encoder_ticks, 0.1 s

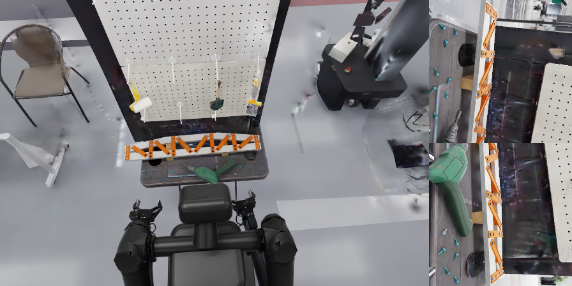R joints 41 -3 6 -110 -4 -9 4, 319 -162 128, 95 19 -26, 16 -98 -12, 107. L joints 39 1 12 -97 16 -20 -23, 310 297 116, 98 -11 -15, -8 -98 15, 107. Camera -129 -26 1452, 49 -2 -87, -5 -100 -1
2519,2014,2115,799,2005,1948,2095,107,2486,2065,2184,940,2227,1816,1790,107

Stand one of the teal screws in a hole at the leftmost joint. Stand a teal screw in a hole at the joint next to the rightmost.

2521,2009,2113,777,2005,1985,2096,67,2493,2070,2185,916,2222,1849,1797,66
